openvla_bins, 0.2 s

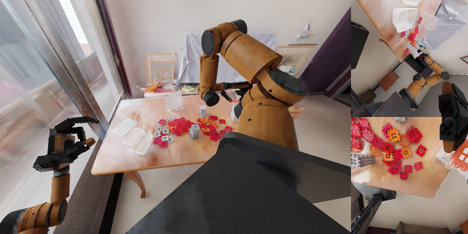R 443 -120 839, 16 85 50, -93 -4 37, 51, tips -94 -73 149, -111 -133 150, -79 -142 149, -38 -90 42, -19 -109 35. L -335 66 463, 97 -19 18, -26 -71 65, 69, tips -93 70 152, -117 143 154, -92 160 151, -37 91 42, -18 109 35. Base. Head -38 42. Camera 685, 0 -75 -66

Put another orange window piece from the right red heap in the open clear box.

145 125 134 128 132 130 83 128 128 128 128 128 128 128 128 128 128 128 128 128 128 128 128 128 128 128 128 128 115 128 128 128 128 128 128 128 128 128 128 128 128 128 128 128 128 128 129 128 128
